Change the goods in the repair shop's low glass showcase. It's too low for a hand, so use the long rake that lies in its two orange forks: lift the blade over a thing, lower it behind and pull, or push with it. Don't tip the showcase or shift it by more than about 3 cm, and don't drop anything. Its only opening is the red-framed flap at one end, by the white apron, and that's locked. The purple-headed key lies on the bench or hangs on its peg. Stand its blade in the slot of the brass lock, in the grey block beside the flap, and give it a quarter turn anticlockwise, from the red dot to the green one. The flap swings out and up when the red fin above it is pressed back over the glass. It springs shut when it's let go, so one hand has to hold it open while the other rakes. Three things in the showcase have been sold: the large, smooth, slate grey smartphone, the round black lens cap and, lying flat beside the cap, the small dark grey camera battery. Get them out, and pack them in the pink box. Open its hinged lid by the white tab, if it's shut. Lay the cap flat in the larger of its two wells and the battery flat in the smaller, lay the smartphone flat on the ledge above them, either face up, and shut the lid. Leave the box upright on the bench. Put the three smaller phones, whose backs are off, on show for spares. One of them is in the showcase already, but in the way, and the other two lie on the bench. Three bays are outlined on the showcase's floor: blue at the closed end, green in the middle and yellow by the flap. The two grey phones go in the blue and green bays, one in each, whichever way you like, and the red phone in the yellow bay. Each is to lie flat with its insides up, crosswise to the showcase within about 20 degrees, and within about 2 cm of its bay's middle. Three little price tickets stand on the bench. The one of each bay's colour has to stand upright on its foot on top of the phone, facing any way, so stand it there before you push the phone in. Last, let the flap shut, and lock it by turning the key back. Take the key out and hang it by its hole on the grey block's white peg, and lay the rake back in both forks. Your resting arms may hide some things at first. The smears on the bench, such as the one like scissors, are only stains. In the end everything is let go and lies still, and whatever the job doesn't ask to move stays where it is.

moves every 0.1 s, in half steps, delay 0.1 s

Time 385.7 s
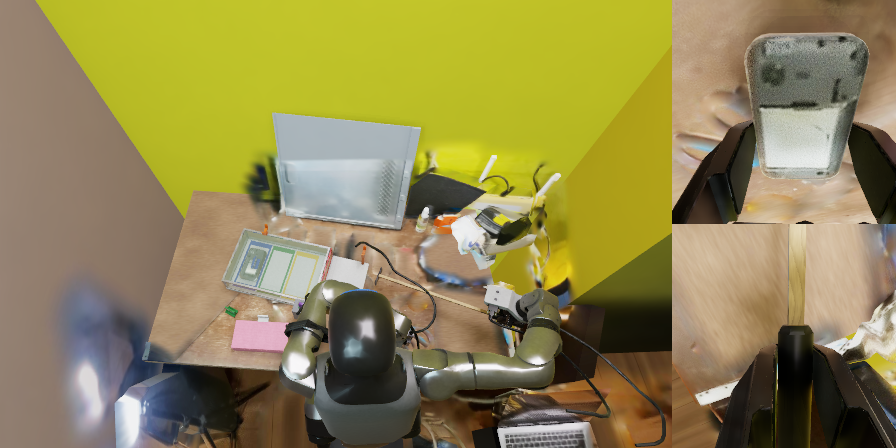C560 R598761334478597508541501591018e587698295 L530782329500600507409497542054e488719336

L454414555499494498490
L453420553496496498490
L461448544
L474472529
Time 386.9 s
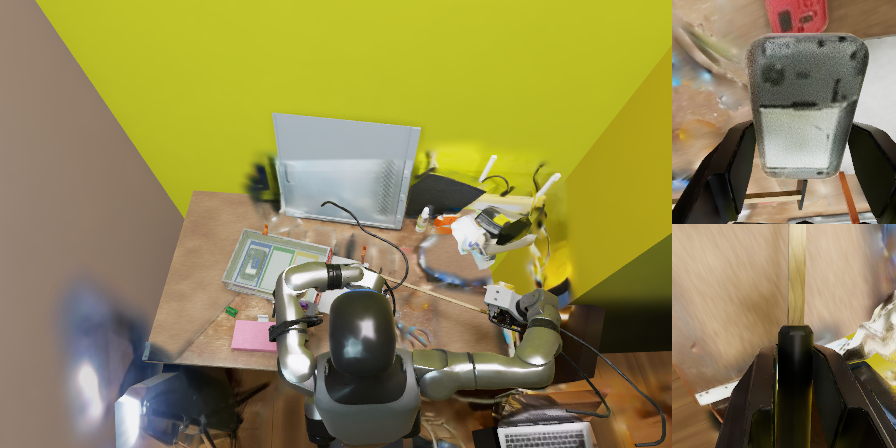C560 R598761334478597508541501591018e587698295 L514766347500600504406498535054e470708340

L482492533503494498490
L481494534
L481494534
L480496533503496500490
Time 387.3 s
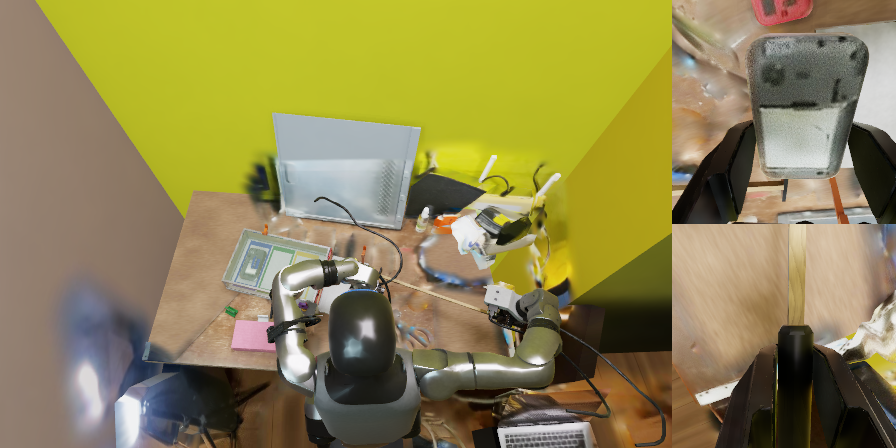C560 R598761334478597508541501591018e587698295 L511765352500600505406499533054e468708340

L478496531
L484496525
L484498525502496499490
L483500528
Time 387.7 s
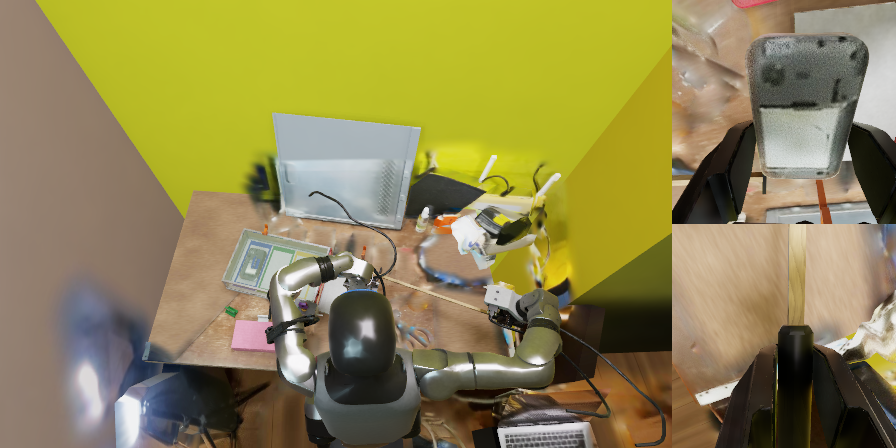C560 R598761334478597508541501591018e587698295 L507765356500600506405498532054e467708339

L478502531
L477504532502496499490
L475504534
L477502532503494500490
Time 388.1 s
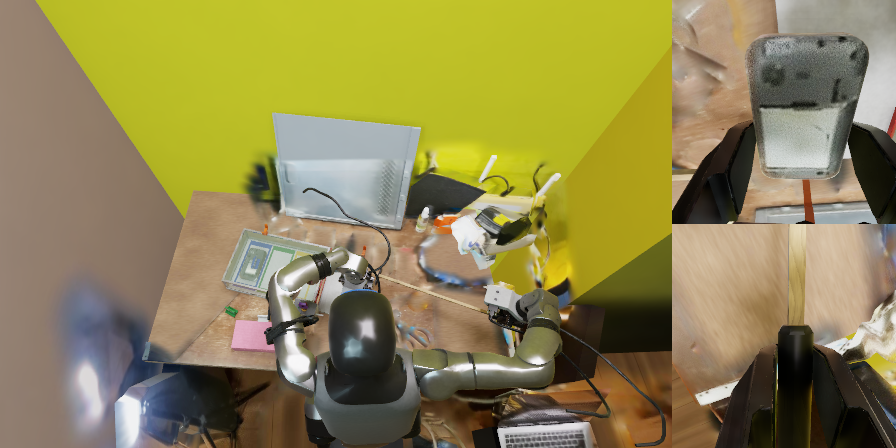C560 R598761334478597508541501591018e587698295 L504767360500600505405499531054e466708339

L478502531
L484500522
L488506517
L494510512
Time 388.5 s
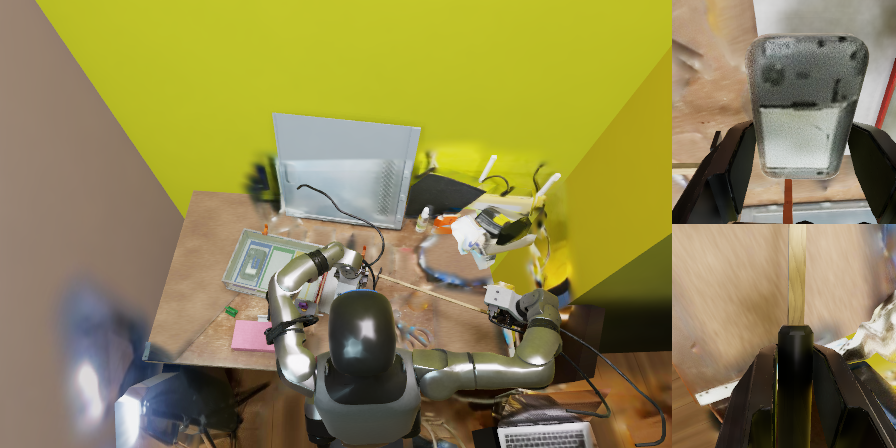C560 R598761334478597508541501591018e587698295 L501768363500600506404498529054e466709339

L494514512
L494512512
L494512512
L496510511e502516499
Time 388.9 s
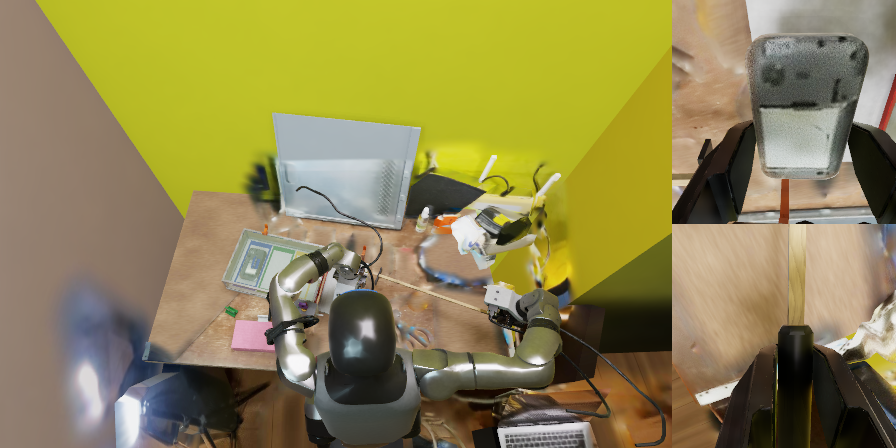C560 R598761334478597508541501591018e587698295 L500771364500600506404498529054e466711339

L496508511
L498504511
L498500514
L497504510
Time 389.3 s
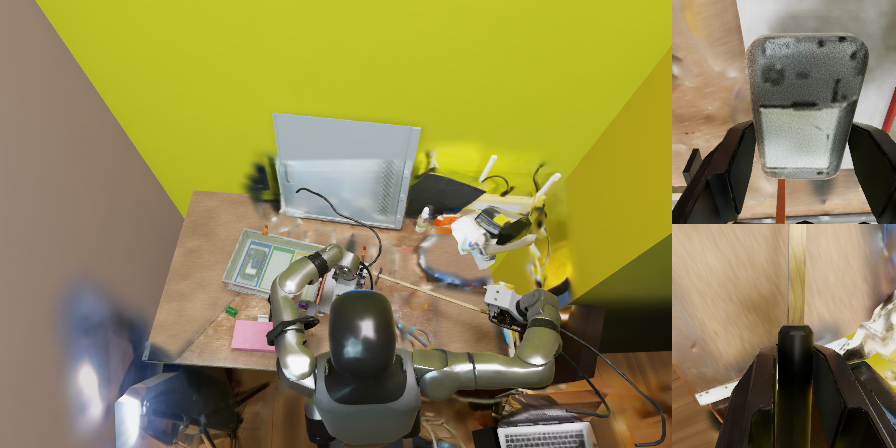C560 R598761334478597508541501591018e587698295 L500773365500600506404498529054e466714339

L497504510502498499490
L499504508
L497502510
L497504510
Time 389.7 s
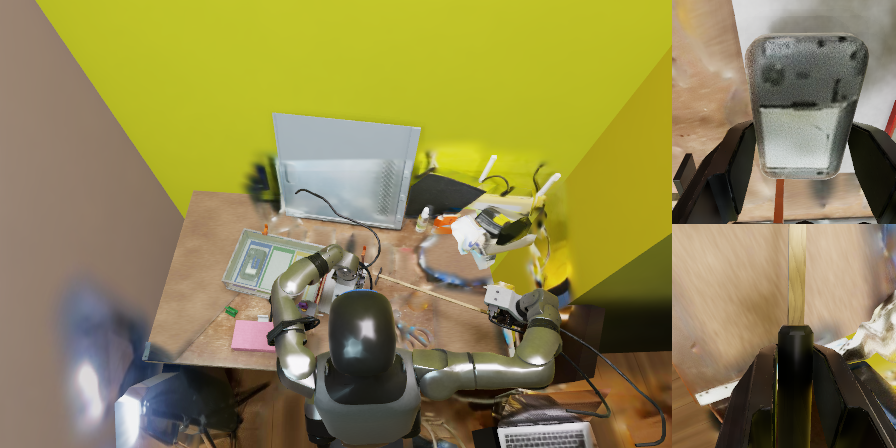C560 R598761334478597508541501591018e587698295 L500775365500600505404498528054e467715339

L496504508
L496504508
L496504508
L494506509
